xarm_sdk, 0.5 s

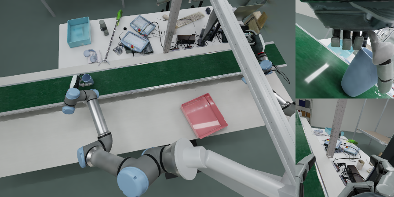R 771 -587 404, 53 85 -4, 83 -50 26, 99, tips 21 77 195, 20 190 193, 5 133 125, -17 130 124, -39 129 119. L 723 862 270, 30 -63 -72, 90 43 0, 99, tips -29 70 199, -31 183 198, -13 127 130, 9 128 128, 30 129 121. Camera 103 439 1343, 29 -7 -95, -21 -98 0
right.set_servo_cartesian([771.1, -586.7, 403.9, 97.9, -74.7, 140.5])
right.set_gripper_position(850)
right.move_thumb(21.3, 77.1, 194.8)
right.move_index(20.4, 189.6, 192.6)
right.move_middle(4.8, 132.7, 124.6)
right.move_ring(-17.3, 129.9, 124.2)
right.move_little(-38.7, 128.7, 118.6)
left.set_servo_cartesian([722.9, 861.9, 270.4, -179.8, 44.0, 115.4])
left.set_gripper_position(850)
left.move_thumb(-28.7, 69.9, 199.2)
left.move_index(-30.9, 182.7, 197.5)
left.move_middle(-12.7, 127.5, 130.0)
left.move_ring(9.4, 127.7, 128.0)
left.move_little(30.5, 129.3, 121.0)

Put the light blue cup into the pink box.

left.set_servo_cartesian([725.8, 857.1, 268.0, -179.5, 44.5, 116.0])
left.set_gripper_position(228)
left.move_thumb(-28.3, 83.0, 200.3)
left.move_index(-29.1, 172.1, 197.3)
